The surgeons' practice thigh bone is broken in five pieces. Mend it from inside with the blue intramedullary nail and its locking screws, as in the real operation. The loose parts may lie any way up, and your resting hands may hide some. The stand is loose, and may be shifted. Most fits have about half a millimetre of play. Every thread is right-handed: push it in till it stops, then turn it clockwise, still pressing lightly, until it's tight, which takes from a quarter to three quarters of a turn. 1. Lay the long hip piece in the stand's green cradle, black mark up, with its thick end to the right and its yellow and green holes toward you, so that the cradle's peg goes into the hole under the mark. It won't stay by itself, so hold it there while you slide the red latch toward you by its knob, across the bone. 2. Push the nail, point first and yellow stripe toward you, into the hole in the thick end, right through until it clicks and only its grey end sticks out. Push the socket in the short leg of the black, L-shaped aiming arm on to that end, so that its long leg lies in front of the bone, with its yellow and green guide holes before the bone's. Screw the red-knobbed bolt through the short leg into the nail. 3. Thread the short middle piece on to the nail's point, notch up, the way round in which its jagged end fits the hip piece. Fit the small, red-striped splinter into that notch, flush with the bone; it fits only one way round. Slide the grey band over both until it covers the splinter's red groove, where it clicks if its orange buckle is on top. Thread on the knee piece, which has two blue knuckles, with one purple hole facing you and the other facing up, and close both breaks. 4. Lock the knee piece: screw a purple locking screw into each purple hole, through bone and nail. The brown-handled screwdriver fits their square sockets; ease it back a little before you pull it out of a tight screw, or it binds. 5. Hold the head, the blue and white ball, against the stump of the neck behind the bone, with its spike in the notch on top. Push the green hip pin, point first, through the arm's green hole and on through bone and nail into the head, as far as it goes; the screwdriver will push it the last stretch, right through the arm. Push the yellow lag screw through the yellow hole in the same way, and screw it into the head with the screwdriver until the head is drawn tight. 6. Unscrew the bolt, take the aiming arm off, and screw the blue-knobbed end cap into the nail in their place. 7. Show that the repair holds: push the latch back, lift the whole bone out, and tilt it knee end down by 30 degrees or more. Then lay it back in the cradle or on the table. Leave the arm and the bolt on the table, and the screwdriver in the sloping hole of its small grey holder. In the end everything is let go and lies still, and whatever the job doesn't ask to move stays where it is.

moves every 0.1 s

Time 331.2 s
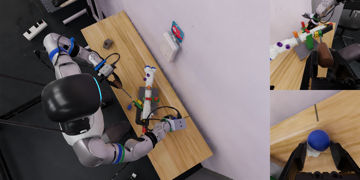C575 R551763279549582529517524404046e500698245 L482726317570534437433504426022e420679349

R483476499506505515490
R470478501512510529490
R462482495515515539490
R459482495516517541490
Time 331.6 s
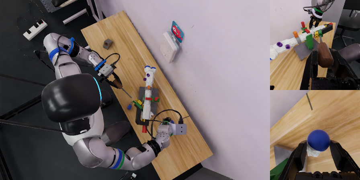C575 R542757275525592530494533406046e501697237 L482726317570534437433504426022e420679349

R459482494516517540490e491512502
R461482495516517539490
R476482499511512524490
R485487503507506511490
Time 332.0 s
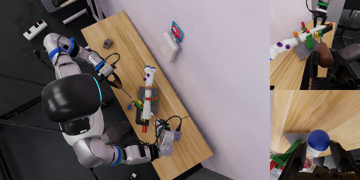C575 R529752274494591540465536414046e497701240 L482726317570534437433504426022e420679349

R493491505503502501490
R498491506503501499490
R499494505
R500496503
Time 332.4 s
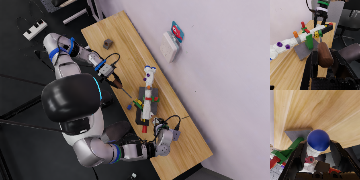C575 R528750275494591541464537414046e495704242 L482726317570534437433504426022e420679349

R500497503
R499498503
R500498503
R500497504
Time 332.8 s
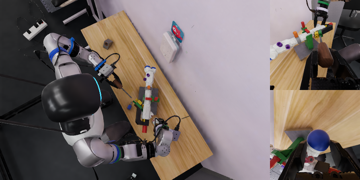C575 R528750276494591542464537415046e495704242 L482726317570534437433504426022e420679349

R500498503
R500498502
hold
hold
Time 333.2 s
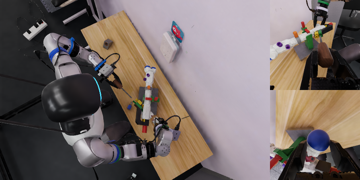C575 R528750276494590543464538415046e494705242 L482726317570534437433504426022e420679349

hold
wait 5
R498499501499500499490
R497498501
R498497501498501498490
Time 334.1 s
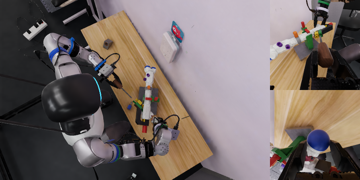C575 R527750276495591542464537414046e493706243 L482726317570534437433504426022e420679349

R498496500498502498490
R497496501498501499490
R498496501498501499490
R499498499
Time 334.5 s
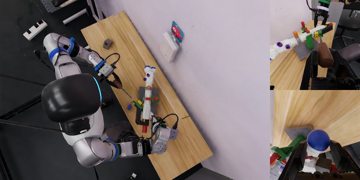C575 R526749277496592540464536414046e491707245 L482726317570534437433504426022e420679349

R500498500e497501507
R499499501e497501504
R498499502
R498499501
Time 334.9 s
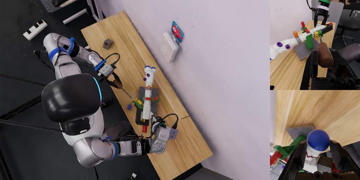C575 R525748277497591540463536415046e490708246 L482726317570534437433504426022e420679349

R497501503
R497500504
R498500503
R498500502
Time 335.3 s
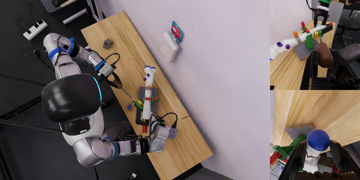C575 R525748278497592540463536414046e489708246 L482726317570534437433504426022e420679349

hold
hold
hold
hold
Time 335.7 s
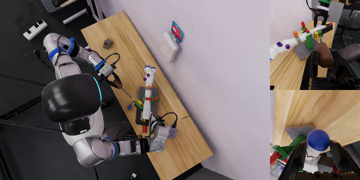C575 R525748278497592539463536414046e489708246 L482726317570534437433504426022e420679349

R497499502500499499490
R496499505501499498490
R497499504
R498500503
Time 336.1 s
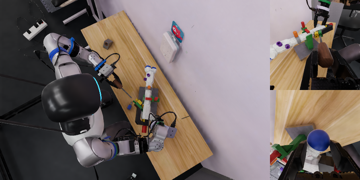C575 R524748278499592539464536414046e488709246 L482726317570534437432504426022e420679349

R499500503
R499500502
R499500502
R499500503
R499500502
hold
R498499503501499500490
R497499505
R497499505
R498499505
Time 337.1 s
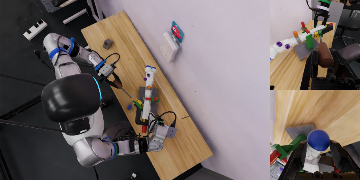C575 R524748278499592539464536414046e488709246 L482726317570534437432504426022e420679349

R498499505
R497499505
R498499505
R498499505
R498499504
R498499504
R498499504
R498499504
R498499504
R498499504
R498499504
R498499504
R498499504 L500502498
R498499504 L501504497
R498499504 L502505495
R498499504 L502507496
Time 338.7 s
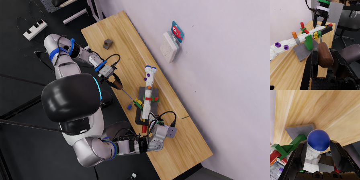C575 R524748279499592539464536414046e488709246 L482726316570533437432504427022e420680348

R498499504 L501506497
R498499504 L501504499
R498499504 L500502500
R498499504
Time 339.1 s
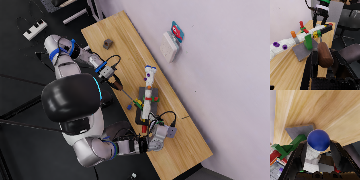C575 R524748279499592539464536414046e488709246 L482727315570533437432504426022e420681348

R498499504
R498499504
R498499504
R498499504
R498499504
R498499504
R498499504
R498499504
R498499504
R498499504 L503501499
R498499504 L505501497
R498499504 L506502495
R498499504 L506503493
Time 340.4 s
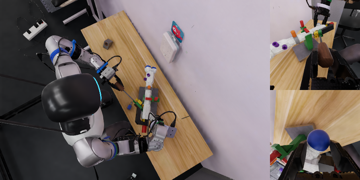C575 R524748279499592539464536414046e488709246 L484728314570534438433504426022e421682348

R498499504 L507502491
R498499504 L506503492
R498499504 L506503492
R498499504 L506502492
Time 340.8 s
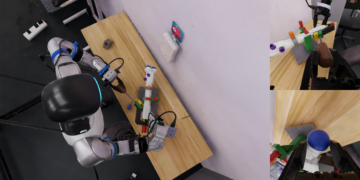C575 R524748279499592539464536414046e488709246 L487730312570534438433504426022e422685347

R498499504 L507502491
R498499504 L507502491
R498499504 L505501494
R498499504 L502499496
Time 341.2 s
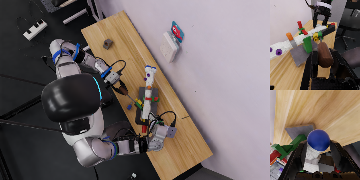C575 R524748279499592539464536414046e488709246 L489731310570534437433503426022e423687347

R498499504 L500499498
R498499504 L500499498
R498499504 L500498499
R498499504 L500498499
R498499504 L500498499
R498499504
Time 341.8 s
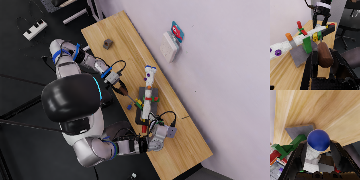C575 R524748279499592539464536414046e488709246 L489731310570534437432503426022e423687347

R498499504
R498499504
R499499504
R498499504
R498499504
R498499504 L504501496
R498499504 L508503492
R498499504 L511504489
R499499504 L511505488
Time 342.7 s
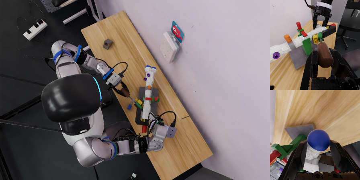C575 R524748279499592539464536414046e488709246 L491731307570534438433504426022e424689346

R498499504 L510506487
R498500504 L511505487
R498499504 L511505487
R499499504 L511505487
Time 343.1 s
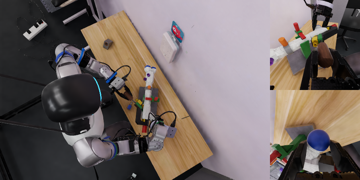C575 R524748279499592539464536414046e488709246 L495733304570534438433504426022e427693345

R498499504 L507504491
R498499504 L504502494
R497499504 L503502495
R497499504 L503501495
R497499504 L503501495
R497499504 L503501495
R497499504 L503501495
R497499504 L503501495
R497499504 L503501495
R497499505 L504501495
R497499505 L503501495
R497499504 L503501495
R497499504 L503501495
R497499505 L504501495
R497499505 L505501494
R497499504 L505501495
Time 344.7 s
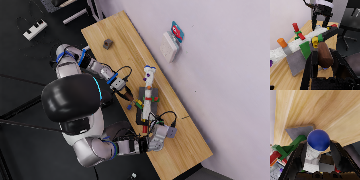C575 R524748278500592538464536414046e488709246 L495734303570534437432504427022e428693345

R497499504 L505501495
R497499505 L505501495
R497499505 L505501495
R497499505 L505501495
R497499505 L505501495
R497499505 L505501494
R497499505 L505501494
R497499505 L505501495
R497499505 L505501495
R497499505 L504501495
R497499505 L504501495
R497499505 L505501495
R497499505 L505501495
R497499505 L504501495500500500490
R497499505 L504501496
R497499505 L505501495
R497499505 L505501495
R497499505 L504501495
R496499505 L504501495
R496499505 L504501495
R496499505 L504501496
R497499505 L504501496
R496499505 L504501495
R496499505 L504501495
R496499505 L504501496
R496499505 L504501496
R496499505 L504501496
R497499505 L505501496
R497499505 L505501495
R496499505 L504501495
R496499505 L504501496
R496499505 L505501496
R496499505 L505501496
R496499505 L504501496
R496499505 L504501496
R496499505 L505501495
R496499505 L504501495
R496499505 L504501495
R496499505 L504501496
R496499505 L505501496
R496499505 L505501496
R496499505 L504501495
R496499505 L505501495
R496499505 L505501495
R496499505 L505501495
R496499505 L505501495
R496499505 L505501495
R496499505 L505501495
R496499505 L505501495
R496499505 L505501495
R496499505 L505501495
R496499505 L505501495
R496499505 L504501495
R496499505 L505501495
R496499505 L505501495
R496499505 L504501495
R496499505 L505501495
R496499505 L505501495
R496499505 L505501495
R496499505 L505501495
R496499505 L505501495
R496499505 L505501495
R496499505 L504501495
R496499505 L505501495
R496499505 L505501495
R496499505 L505501495
R496499505 L505501495
R496499505 L505501495
R496499505 L505501495
R496499505 L505501495
R496499505 L504501495
R496499505 L505501495
R496499505 L501500499
R496499505 L498498503
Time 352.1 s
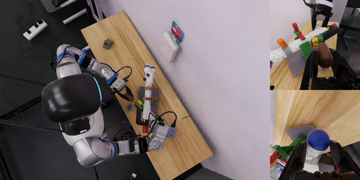C575 R525748278500592538464535414045e488709246 L496734303570535437432505427022e428693345

R496499505 L494496506
R497499505 L490494510
R498499504 L485491516
R498499504 L482489520
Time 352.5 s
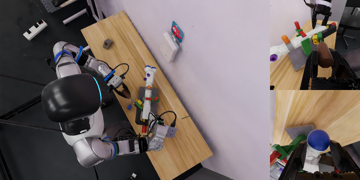C575 R524748279499592538464536414045e488709247 L491732307570535437432505427022e425689346

R498499504 L480488522
R498499504 L480488522500500499490
R498499504 L488491515
R498499504 L497495508
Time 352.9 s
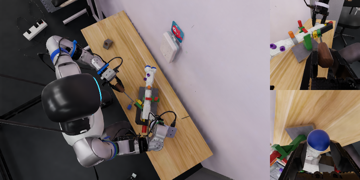C575 R524748279499592538464536414045e488709247 L485729313569535437431505428022e421682348

R498499504 L502498503
R498499504 L501500503
R498499504 L501501503
R498499504 L501501503
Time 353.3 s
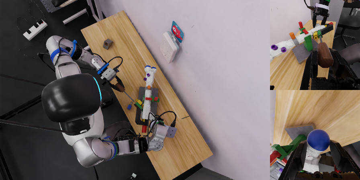C575 R524748279499592538464536414045e488709247 L485728313570535437431506427022e421682348

R498499504 L501501502
R498499504
R498499504
R498499504
R498499504
R498499504
R498499504
R498499504
R498499504500499500490
R498499504
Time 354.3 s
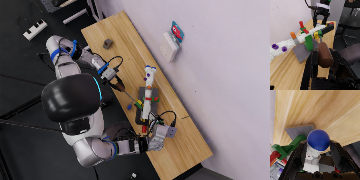C575 R524748279499593538464535413045e488709247 L485728314570535437432506427022e421682348

R498499504
R497499504
R497499504
R497499504
R497499504
R497499504
R497499504
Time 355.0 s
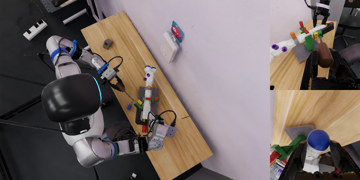C575 R524748279500593537464534413045e488709246 L485728314570535437432505427022e421682348

R497499504
R497499504
R497499504
R497499504
R497499504
R498499504
R498499504500499500490
R498499504
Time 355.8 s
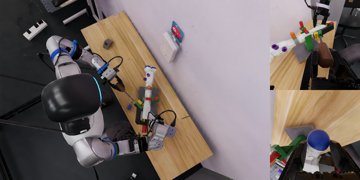C575 R524748279500593536464534413045e488709246 L485728314570535437432505427022e421682348

R498499504
R498499504
R498499504
R498499504
R498499504
R498499504
R498499504
R498499504
R498499504
R498499504
R498499504
R498499504
R498499504
R498499504500499500490
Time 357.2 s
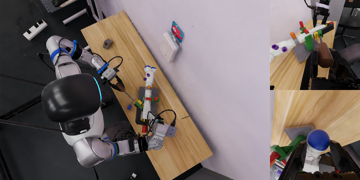C575 R524748279500594535465533412045e488709246 L485728314570535437432505427022e421682348

R498499504
R498499504
R497499504
R497499504
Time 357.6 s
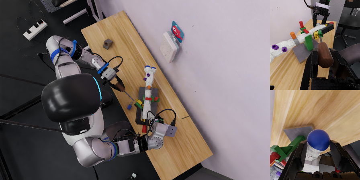C575 R524748279500594534465532412045e488709246 L485728314570535437432505427022e421682348

R498499504
R498499504
R497499504
R498499504
R498499504
R497499504
R498499504
R498499504
R498499504
R498499504 L502502499492499495490
R498499504 L504505497485499490490
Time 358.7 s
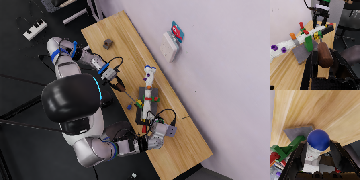C575 R524748279500594534465532412045e488709246 L486729313571528436432504426022e421685347

R498499504 L503505499488499492490
R498499504 L498504501495500497490
R498499504 L496501501
R498499504
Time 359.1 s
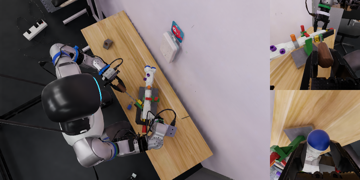C575 R524748279500594534465532412045e488709246 L486730313573520435433502426022e422690344

R498499504
R498499504
R498499504
R498499504
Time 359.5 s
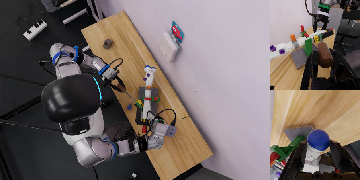C575 R524748279500594534465532412045e488709246 L486730313573520434433501426022e422690344

R498499504
R498499504
R498499504
R498499504
R498499504
R498499504 L500502500
R498499504 L499505500
R498499504 L498506500
R498499504 L499506499
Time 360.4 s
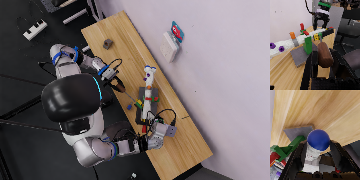C575 R524748279500594534465532412045e488709246 L485731313573520435433501425022e422691344

R498499504 L499504499
R498499504 L500502499
R498499504
R498499504 L501500498
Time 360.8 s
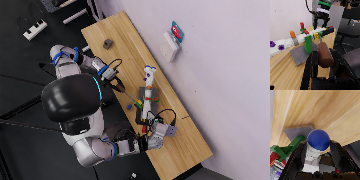C575 R524748279500594534465532412045e488709246 L485732314573520435434501425022e422692343

R498499504 L501500498
R498499504 L501500498
R498499504
R498499504
R498499504
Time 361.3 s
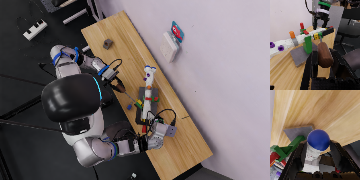C575 R524748279500594534465532412045e488709246 L485732313573520435433501426022e422691344

R498499504
R498499504
R498499504
R498499504
R498499504 L502496499504502503490
R498499504 L503492498508504507490
R498499504 L502493497507503506490
R498499504 L502496497503501503490
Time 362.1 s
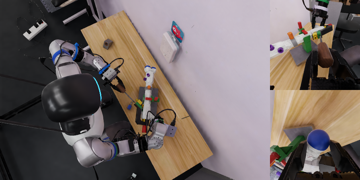C575 R524748279500594534465532412045e488709246 L486730313569528434430502428022e422687346

R498499504 L502499499
R498499504
R498499504
R498499504
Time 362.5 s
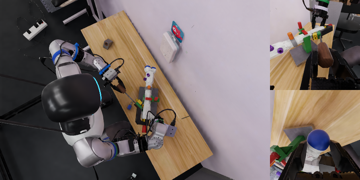C575 R524748279500594534465532412045e488709246 L486730312569529434430502428022e422687346

R498499504
R498499504
R498499504
R498499504
R498499504
R498499504
R498499504
R498499504 L503500499
R498499504 L505501497
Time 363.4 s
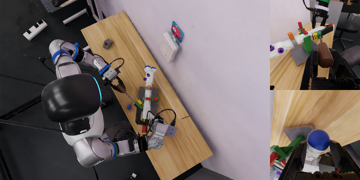C575 R524748279500594534465532412045e488709246 L486730313569529434431502428022e422687347

R498499504 L508503494
R498499504 L509504491
R498499504 L511505488
R498499504 L513506486
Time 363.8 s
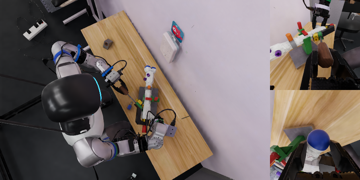C575 R524748279500594534465532412045e488709246 L490732310569529434431502428022e424690346

R498499504 L514506484
R498499504 L514506484
R498499504 L512506486
R498499504 L511505488
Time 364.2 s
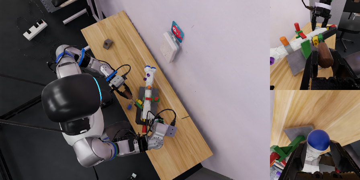C575 R524748279500594534465532412045e488709246 L494734305569529434431502428022e427694344

R498499504 L508504490
R498499504 L507503491
R498499504 L505502494
R498499504 L504501495
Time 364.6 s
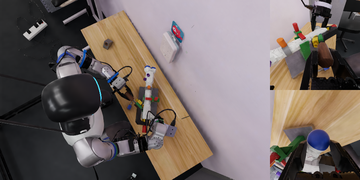C575 R524748279500594534465532412045e488709246 L496734304569530434430503428022e428695344

R498499504 L503501496
R497499504 L503501496
R497499504 L503501495
R497499504 L503501495
R497499505 L503501496
R497499505 L503501496
R497499504 L503500496
R497499504 L503500495
R497499505 L503500495
R497499505 L503500495
R497499504 L503501495
R497499504 L500499499
R497499505 L497498503
R497499504 L493496507
R498499504 L490495511500500500490
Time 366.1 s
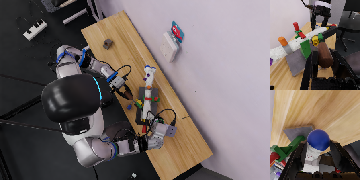C575 R524748279500594534465532412045e488709246 L494734305569530434430503428022e427694344

R498499504 L485492515
R498499504 L482490518
R498499504 L480488521
R498499504 L480488521
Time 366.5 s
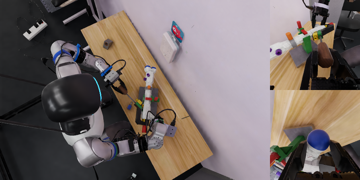C575 R524748279500594534465532412045e488709246 L487731312568531434430503429022e423688346

R498499504 L488492514
R498499504 L498494507
R498499504 L502496502
R498499504 L501498502
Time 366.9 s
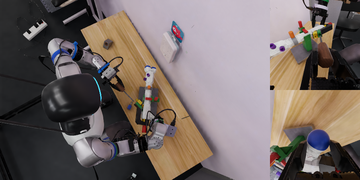C575 R524748279500594534465532412045e488709246 L485730314569530434430503429022e422685347

R498499504 L502498502
R498499504 L501499501
R498499504
R498499504
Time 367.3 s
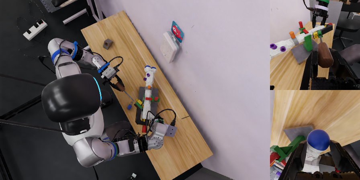C575 R524748279500594534465532412045e488709246 L485730314569530434430503428022e422685347

R498499504
R498499504
R498499504
R498499504
R498499504
R498499504 L501499508
R498499504 L501499516
R498499504 L503500515499500500490
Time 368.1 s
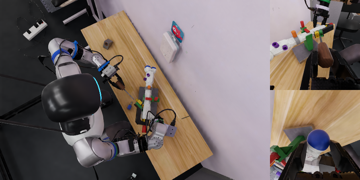C575 R524748279500594534465532412045e488709246 L485730317569530434430502428022e422685347

R498499504 L506501509
R498499504 L505501503
R498499504 L502501501
R498499504
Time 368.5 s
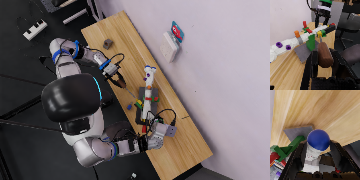C575 R524748279500594534465532412045e488709246 L486730319569529434430502428022e423686347

R498499504
R498499504
R498499504
R498499504
R498499504
R498499504
R498499504
R498499504
R498499504
R498499504
R498499504 L500502499
R498499504 L499503499
